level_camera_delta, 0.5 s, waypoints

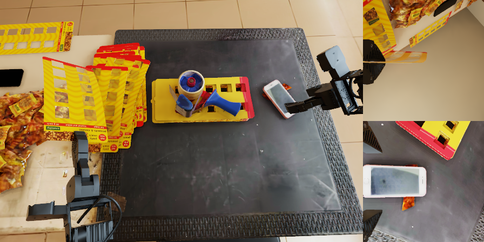R 382 682 362, -23 91 35, 84 0 54, 92. L -274 594 205, -26 9 96, 57 -79 23, 2. Camera 749, 0 92 39, 100 0 0

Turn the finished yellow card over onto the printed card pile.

R500500500500500500501 L522526557507520437498
